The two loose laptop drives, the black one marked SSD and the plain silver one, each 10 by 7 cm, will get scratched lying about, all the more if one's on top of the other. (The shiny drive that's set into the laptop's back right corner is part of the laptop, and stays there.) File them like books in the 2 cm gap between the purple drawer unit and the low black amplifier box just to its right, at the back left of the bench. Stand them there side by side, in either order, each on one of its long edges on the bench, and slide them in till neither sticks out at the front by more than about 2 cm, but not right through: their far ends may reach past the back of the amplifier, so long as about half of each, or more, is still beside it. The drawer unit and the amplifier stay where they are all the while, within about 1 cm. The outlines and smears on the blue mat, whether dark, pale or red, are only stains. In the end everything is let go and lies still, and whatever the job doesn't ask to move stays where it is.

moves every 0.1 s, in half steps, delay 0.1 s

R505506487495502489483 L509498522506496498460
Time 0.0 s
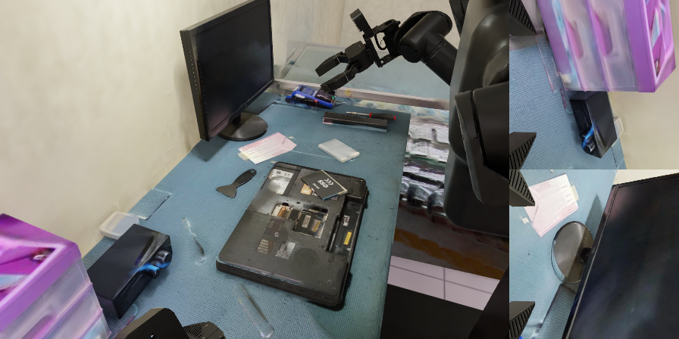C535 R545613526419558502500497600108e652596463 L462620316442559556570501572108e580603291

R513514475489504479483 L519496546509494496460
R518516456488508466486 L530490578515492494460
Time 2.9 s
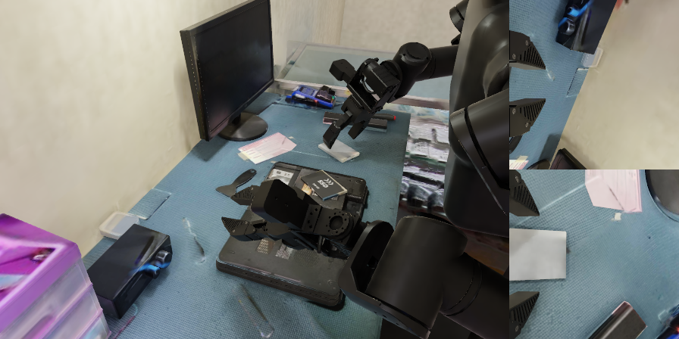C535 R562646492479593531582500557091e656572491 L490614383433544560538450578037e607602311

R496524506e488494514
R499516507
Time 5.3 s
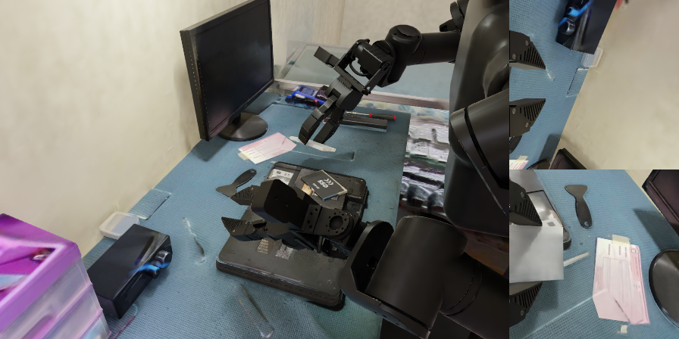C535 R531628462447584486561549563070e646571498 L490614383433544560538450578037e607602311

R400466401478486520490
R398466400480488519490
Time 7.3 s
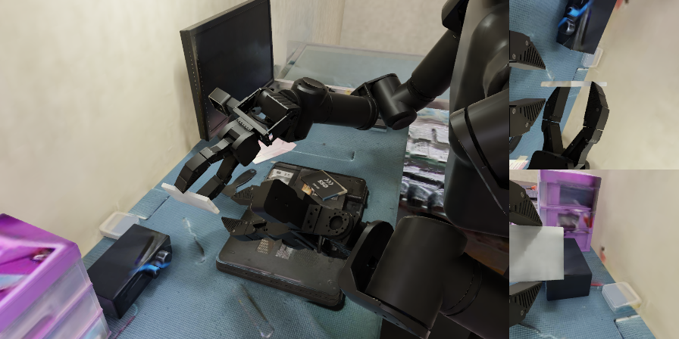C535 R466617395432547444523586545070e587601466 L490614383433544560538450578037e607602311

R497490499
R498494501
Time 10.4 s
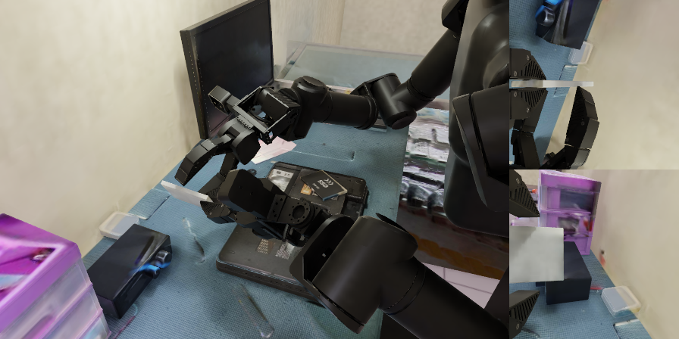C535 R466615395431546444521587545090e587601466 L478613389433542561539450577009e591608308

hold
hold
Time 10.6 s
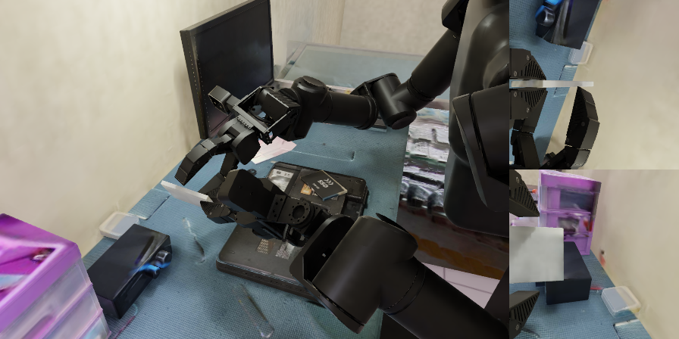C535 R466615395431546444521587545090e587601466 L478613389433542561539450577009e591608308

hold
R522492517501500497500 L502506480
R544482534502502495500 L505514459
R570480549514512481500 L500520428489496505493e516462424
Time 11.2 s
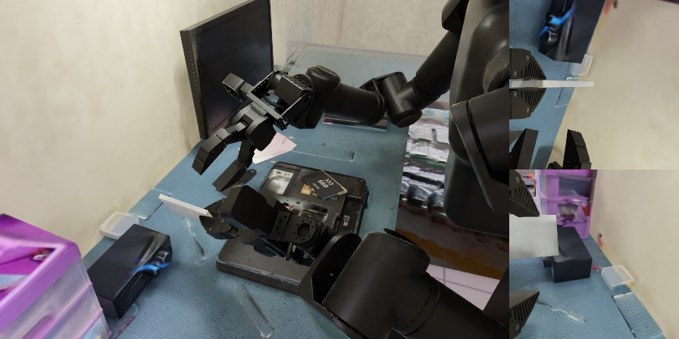C535 R480614406436563457539576552090e592601469 L479617376431544558540456581009e595602296

R604490548527520465500 L496518402475496508493
R614504550528520464500 L490516402479496511493
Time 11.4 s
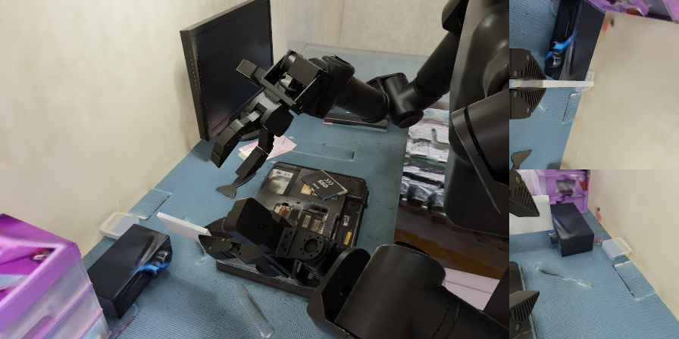C535 R491613412443576470554563556090e593601470 L479619366429547553540465585009e597597290

R618510548526520463500e448382645 L488518403479496511493
R619518552527520465500 L486526404477496507493e516456461
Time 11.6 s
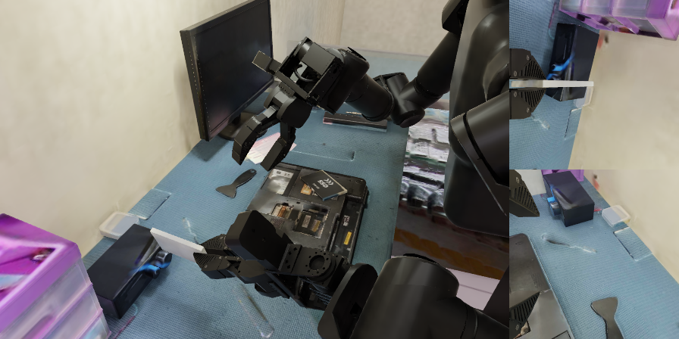C535 R499614415449583476563555555090e591598474 L478620359427547550541471587009e599594287

R639532583539522458500e368224668 L480528406476496510493e511462465
R659546607545528453500e367212601 L472538412472496512493
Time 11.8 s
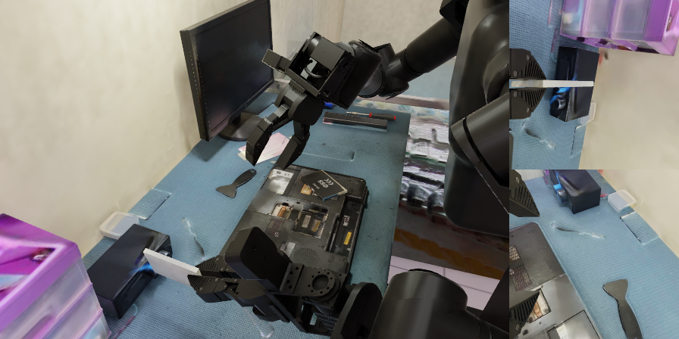C535 R510614415458589483570544556090e580579489 L475623347424549543540483590009e601589283

R671552630550534449500e380234544 L469546420472496510493
R656548636548532454500e407288506 L466546449480498508493
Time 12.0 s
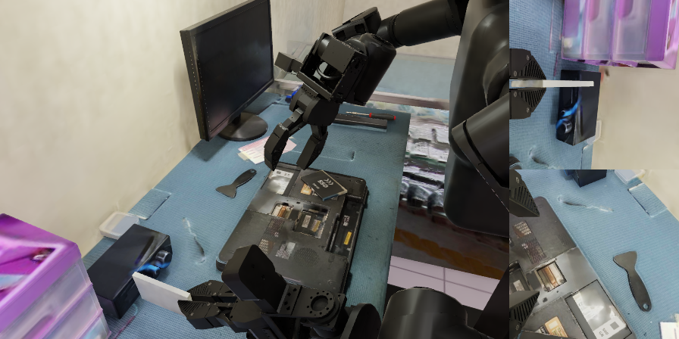C535 R520617418467594491577532555090e572565494 L473626341422550538540492591009e601587281

R630534624544526464500e435350484 L468548474487498505493
R569510567528510484500 L474536496
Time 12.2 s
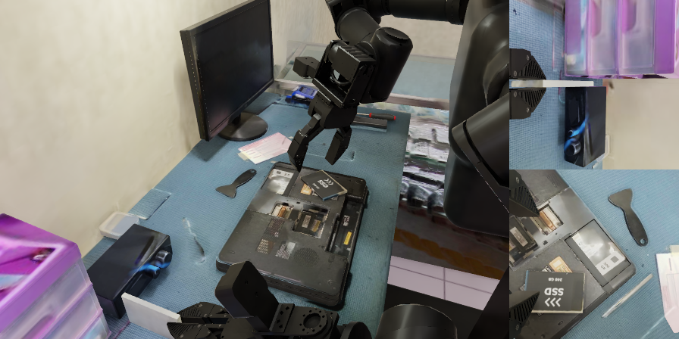C535 R538623434486598512588507547090e563545494 L469633335420550533539500592009e598588280

R540506522513504490500 L479522502
R521504509504502494500 L488508503
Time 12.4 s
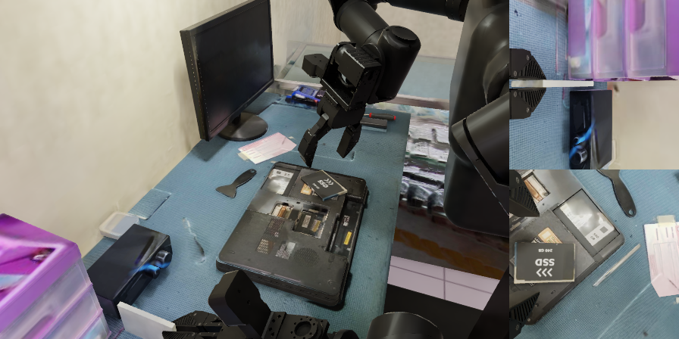C535 R542623436489598517589502545090e561541492 L467635336420551533539500592009e597589280

R508502503 L494500502
Re497492497 L496496502
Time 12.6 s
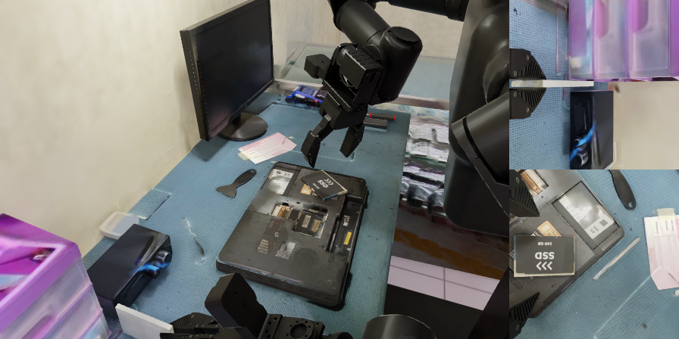C535 R543624437490598518589501545090e560540492 L467636336420551533539500592009e596589280

R504502498e493492494 L497496499
L497498499
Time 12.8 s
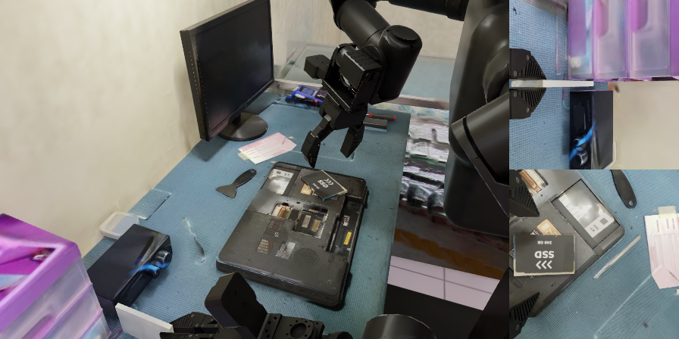C535 R543624437490598517589501545090e560540492 L467636336420551533539500592009e596589280

hold
hold
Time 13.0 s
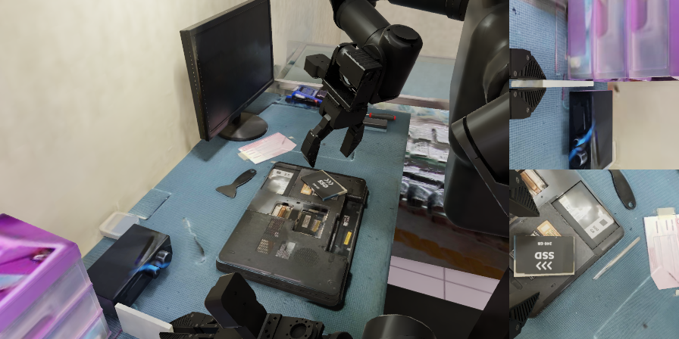C535 R543624437490598517589501545090e560540492 L467636336420550533539500592009e596589280

hold
hold
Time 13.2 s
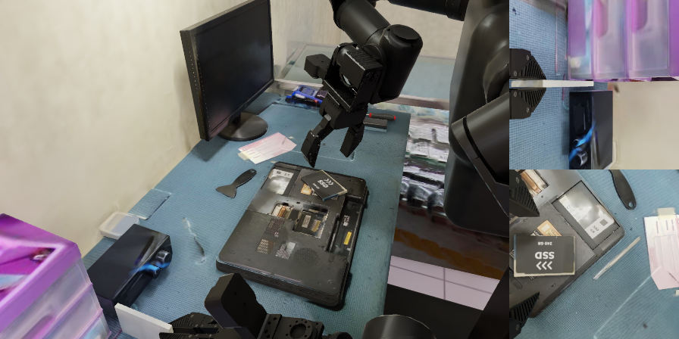C535 R543624437490598517589501545090e560540492 L467636336420550533539500592009e596589280

hold
hold
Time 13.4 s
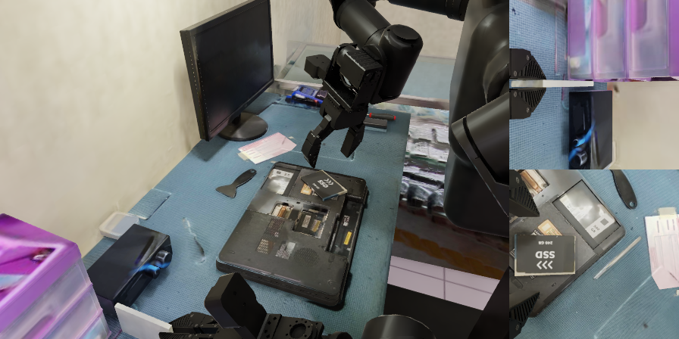C535 R543624436491598517589501545090e560540492 L466636336420550533539501592009e596590280

hold
R498522505 L478504509
R497546508 L455508517
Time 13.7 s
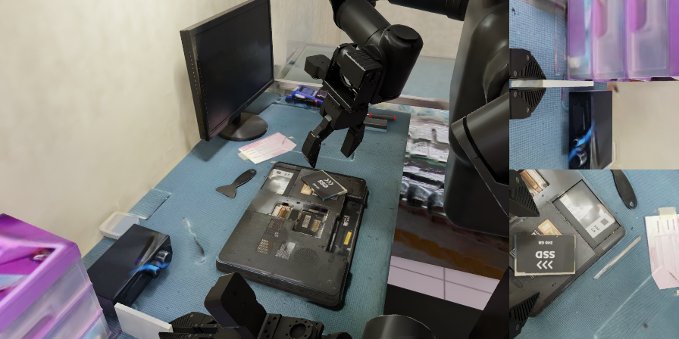C535 R543625436490598517589501546090e560541492 L465636336420550533539501592009e593591281

R501556513 L445506523
R501552513e498514496 L444504526
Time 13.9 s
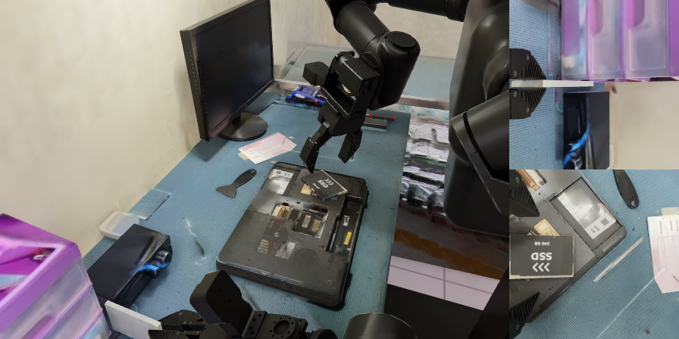C535 R542631437490598517589501546090e560543492 L459637338420550533539501592009e588593281

R501530508e492498492 L466502516
R499518507 L471502514
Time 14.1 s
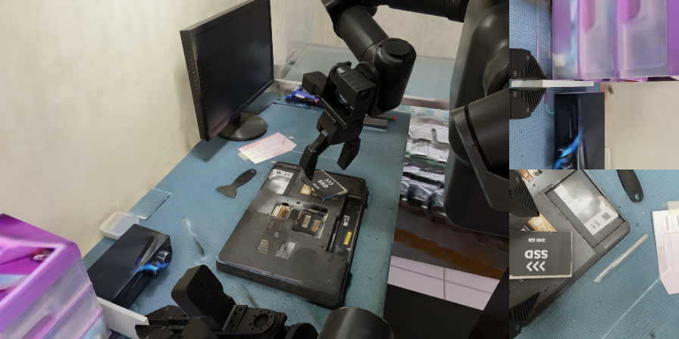C535 R543635438491598517589500545090e560543492 L455637340420550533539501592009e584596282

R495520504 L467506514
R500522506 L466502516
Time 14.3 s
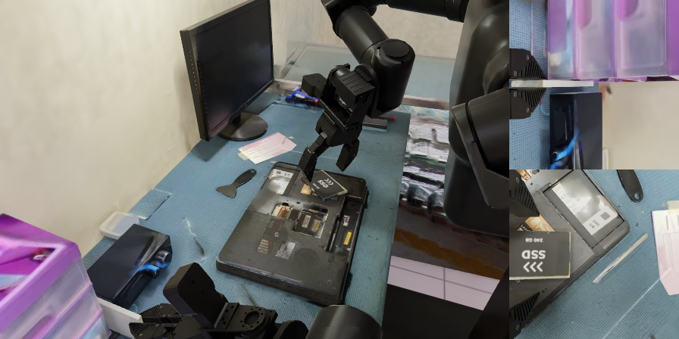C535 R542636439490598517589501545090e560544491 L451637342420550533539501592009e580597283

R500518504 L475502513
R499516503 L480504510
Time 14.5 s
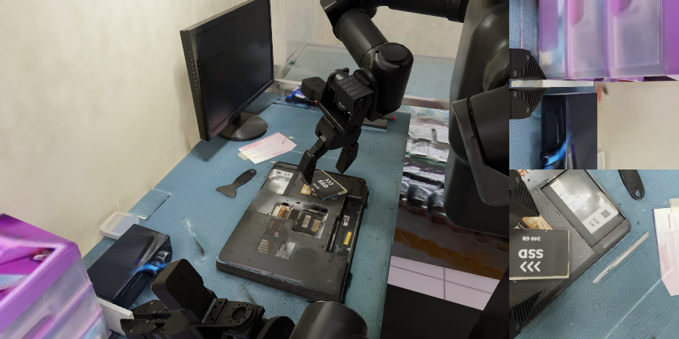C535 R542638439490598517589501546090e560545491 L449637343420550533539501592009e578598284

R499514503e496502495 L483504507
R499512503e496500495 L487504505
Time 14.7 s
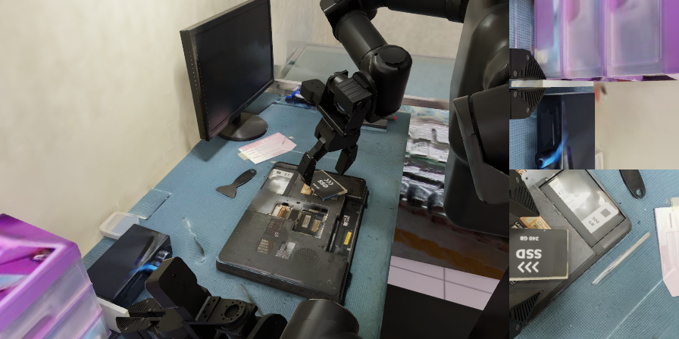C535 R542640439491598517589501546090e560545491 L447637344420550533539501592009e575599285

R497508503 L489504505
R497508503 L492504506
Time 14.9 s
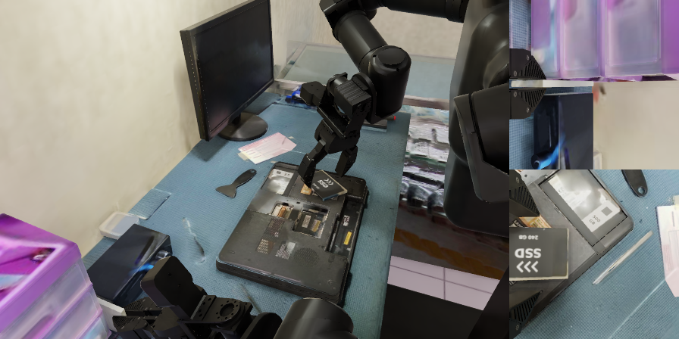C535 R542640439490598517589501545090e560545491 L446637344420550533539501592009e574599285

R499508503 L492504506
R501508502 L491504504
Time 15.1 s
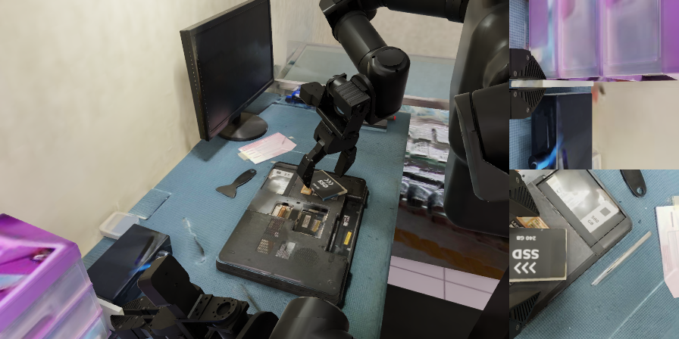C535 R542641440490598517589501546090e560545491 L444638345420550533539501592009e573599285

R501508502 L491504504
R501506502 L494504502
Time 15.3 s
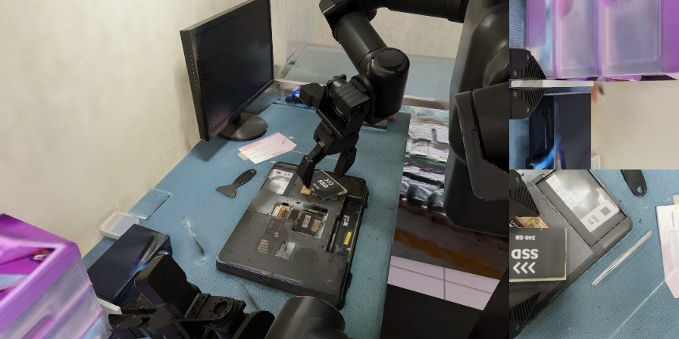C535 R542641440490598517589501546090e560546491 L443638345420550533539500592009e572600286

R501504502
hold
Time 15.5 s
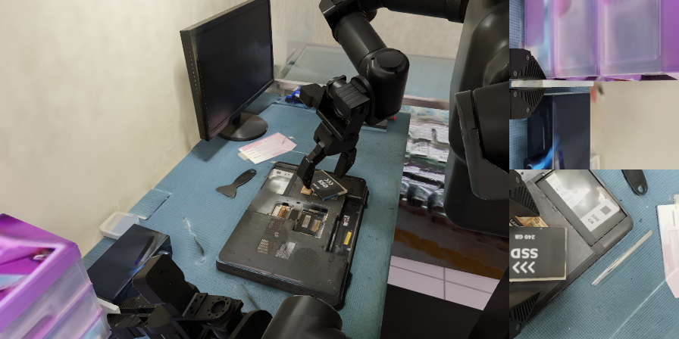C535 R542642440490598517589501546090e560546491 L443638345420550533539500592009e571600286

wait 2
R498504501 L502500499500502500514
R498504501 L502500499500500500512
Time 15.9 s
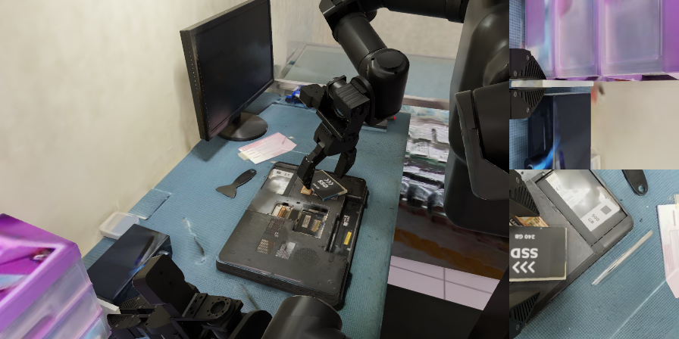C535 R542642440490598517589501546090e560546491 L443638345420550534539500592009e571600286

L507502495500500500509
L516502496
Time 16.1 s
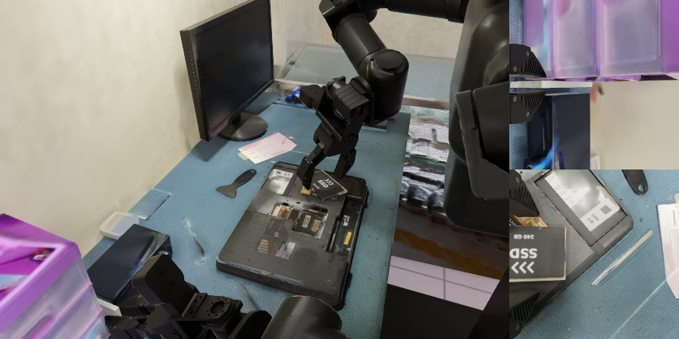C535 R542642440491598517589501545090e560546491 L443638345420550534539501592019e572600286

R498502501502500499467 L526500489
R498502501502500499467 L535500485
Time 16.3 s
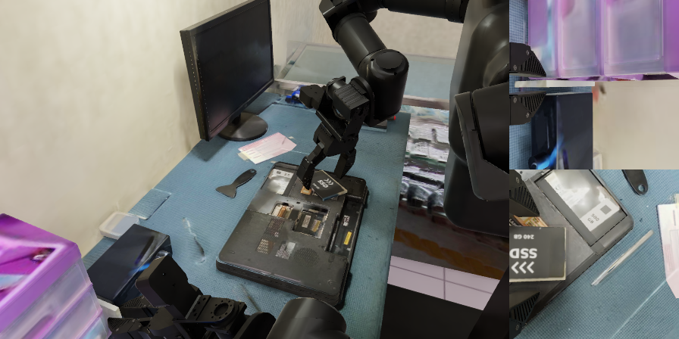C535 R542642440491598518589500545087e560546491 L445638344420550534539501592019e573599285

R493474494499498503474 L550494484504500498518
R490442491497496503490 L559484486507500497518
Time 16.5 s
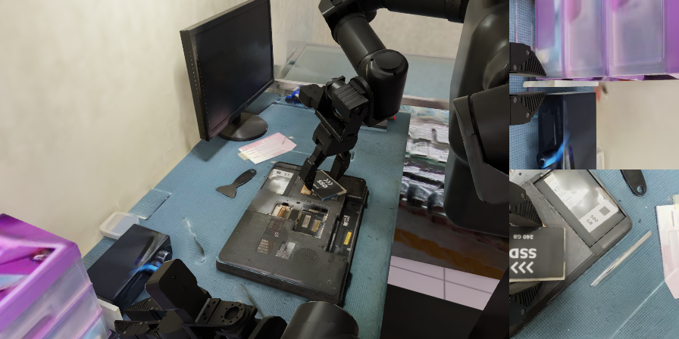C535 R542641440490598518589501546068e560544491 L450638342420550534539500592023e579597283

R467430479482486518490 L565472505518502492513
R447434472468476533490 L569466521525502487500
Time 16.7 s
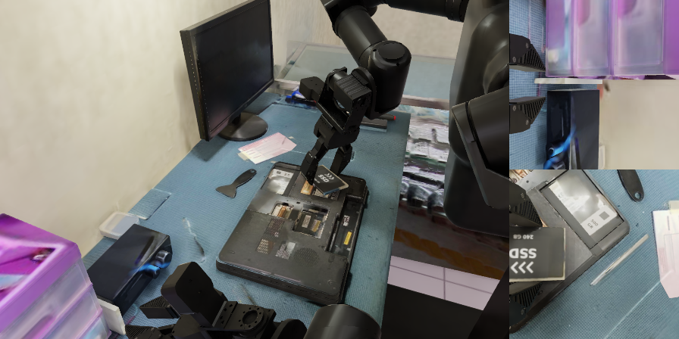C535 R540635438487598514587505548068e563542494 L455636343421550536540495592034e583596283

R441444468466476534490 L564466534523502488500
R427446461466476534490 L559464543522502491500
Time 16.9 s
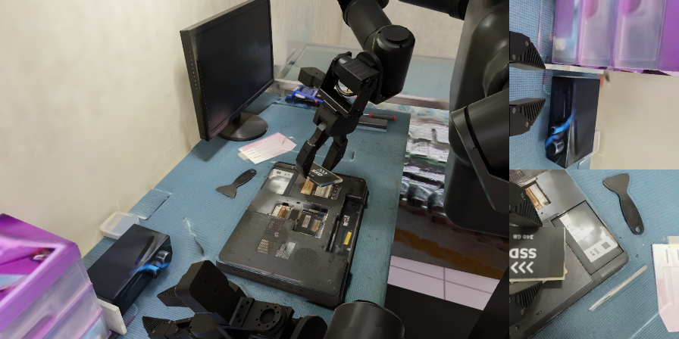C535 R533628433472596496579526556068e574540503 L463631347424549543540483590036e590595284

R406452450466476534490e580518542 L556466550520502492500e541506526
R392458448466478534490e556526524 L553468554518502490500e535506527
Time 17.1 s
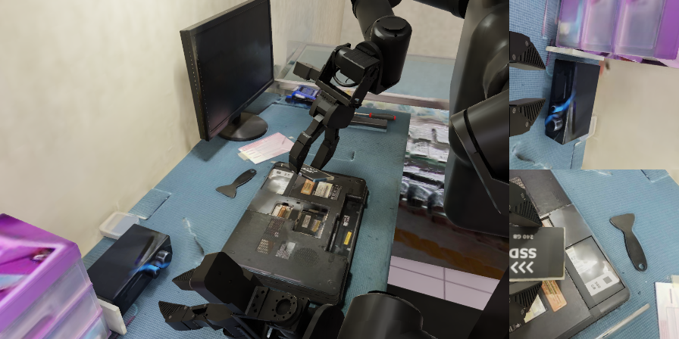C535 R526624428464592484571538559068e581540507 L468629350426549546540477589036e593595285

R385468442467480531490 L549468560518502492500
R385476442470480528490 L546468563517502493500
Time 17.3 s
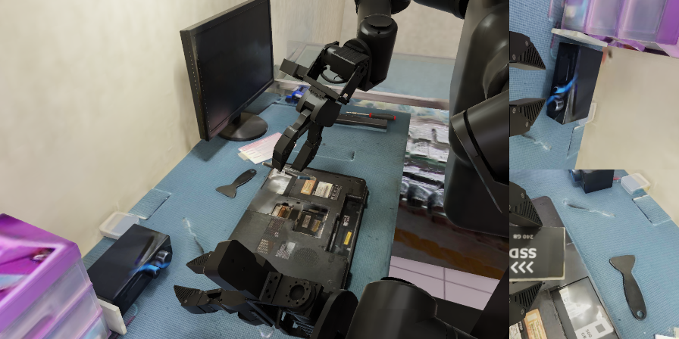C535 R512619420453581466557558559068e585543509 L474624357428547550539468586036e597596288

R381480437474482526490 L548472569516502491500
R380486435477484523490e453540470 L546468570515502494500
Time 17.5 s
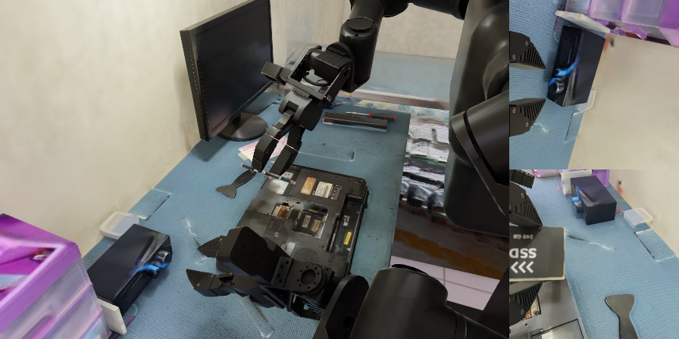C535 R502617415449574457549567557068e583544508 L477622362429547552539464585036e599596290

R380490431477482523490e444548460 L544470570515504494500e509496501
R380492431477484523490 L545472572515504494500e501496493
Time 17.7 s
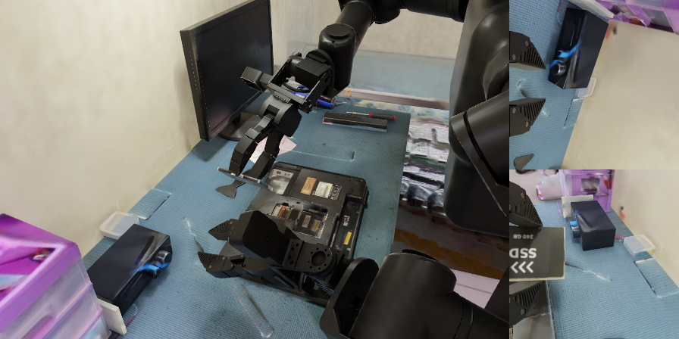C535 R487616406446563444536577552068e576549503 L483618371431545556538457582036e600597292

R398496443484488518490 L539478562511502495500
R415498451486490514490 L534480555509502496500
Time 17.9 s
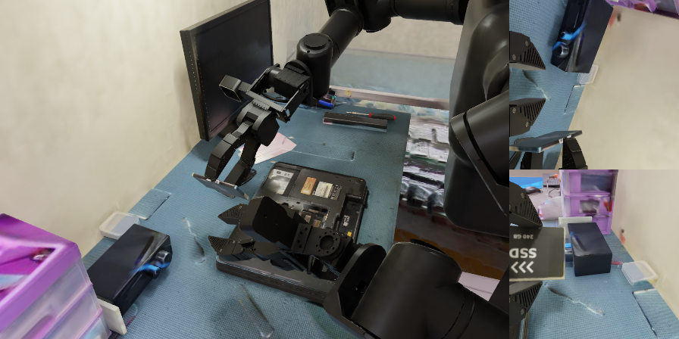C535 R476615400445555437528583548069e570552498 L487616378432544558538454580036e601597292

R438498465490492508490e465528463 L520484537507502497500e490500491
R458500476493496505490e478524472 L513486527e483496481
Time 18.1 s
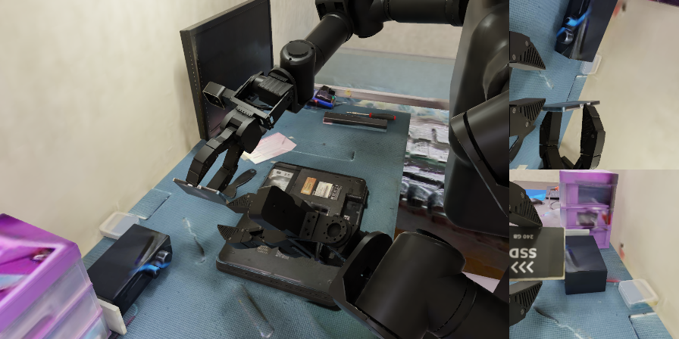C535 R471615396445551434524585547069e567553495 L488615381432544559537452579036e601597293

R478496488 L507496512
R493498494 L505496507
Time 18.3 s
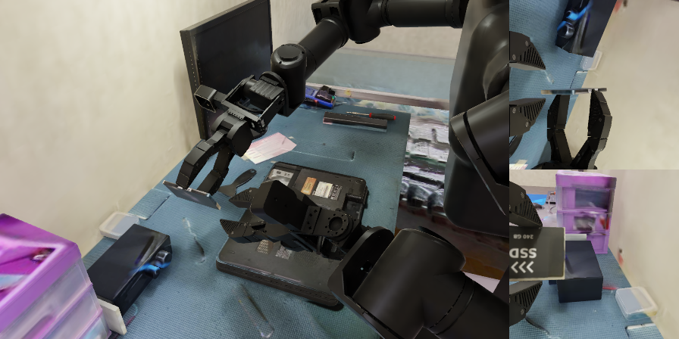C535 R467615395445549433522587545069e565556493 L490614383433544559537451579036e600597291

R497496497 L501498502
R498496496
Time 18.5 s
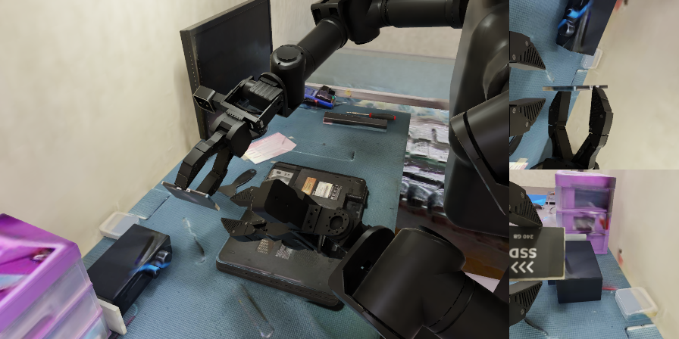C535 R467615395445549433522587545069e565556493 L490614383433544560538451579036e599597291

R498496496
R498496496
R498498496
hold
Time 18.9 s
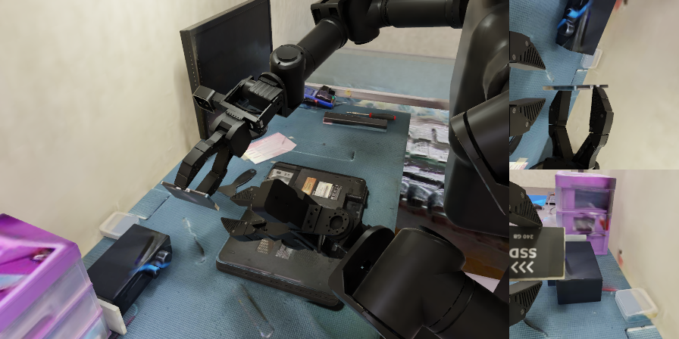C535 R467615394445549432522587545069e565556493 L490614383433543560538451578036e599597291

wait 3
L485498511
L466496518499498498500
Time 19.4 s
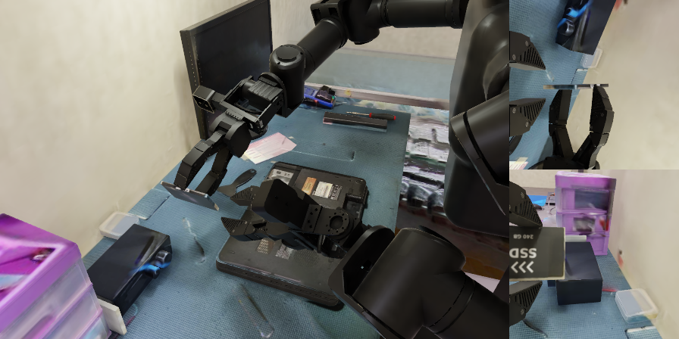C535 R467615394445549432522587545069e565556493 L489614384433544560537450578036e597598292

L454494524
L451492527500498500500e430532518
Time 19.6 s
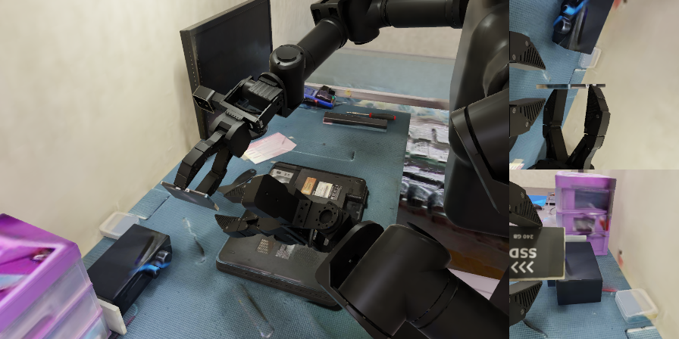C535 R467615394445549432522587545069e565556492 L484613386433544559536450579036e592601294

L461494521e443520509
L473496513
